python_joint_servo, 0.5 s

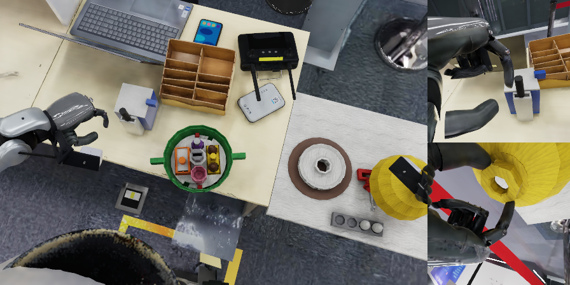R joints -21 -51 12 -69 33 19 4, 437 -553 155, -1 3 -100, 99 -16 -2, 51, tips 71 120 88, 20 173 114, 8 114 53, -11 115 52, -33 111 53. L joints -20 54 -35 -113 -27 -17 6, 345 254 209, 6 -35 -94, -80 54 -25, 24, tips 45 -113 92, 15 -139 114, -6 -101 57, -21 -103 55, -45 -99 55. Camera 157 -85 1002, 28 7 -96, 26 -97 0
right.servo_j([-0.374, -0.886, 0.215, -1.202, 0.575, 0.323, 0.071])
right.gripper.move(0.051)
right.move_thumb(0.071, 0.120, 0.088)
right.move_index(0.020, 0.173, 0.114)
right.move_middle(0.008, 0.114, 0.053)
right.move_ring(-0.011, 0.115, 0.052)
right.move_little(-0.033, 0.111, 0.053)
left.servo_j([-0.341, 0.937, -0.609, -1.975, -0.472, -0.305, 0.100])
left.gripper.move(0.024)
left.move_thumb(0.045, -0.113, 0.092)
left.move_index(0.015, -0.139, 0.114)
left.move_middle(-0.006, -0.101, 0.057)
left.move_ring(-0.021, -0.103, 0.055)
left.move_little(-0.045, -0.099, 0.055)

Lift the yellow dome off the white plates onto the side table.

right.servo_j([-0.475, -0.818, 0.254, -0.741, 0.689, 0.064, -0.163])
right.gripper.move(0.004)
left.gripper.move(0.027)
left.move_index(0.015, -0.138, 0.114)
